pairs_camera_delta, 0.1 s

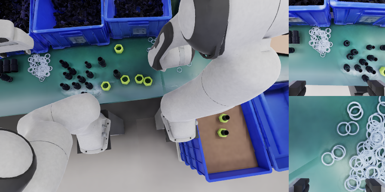R 128 -205 863, 0 24 97, 42 -88 21, 73. L -501 -167 615, 0 23 97, 99 -14 4, 78. Camera 865, 0 -23 -97

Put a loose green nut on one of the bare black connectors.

R: position x=-73 y=+29 z=-7 rotation rx=+0.6 ry=-2.1 rz=-7.8 grip=+1 | L: position x=+0 y=+0 z=+0 grip=+1
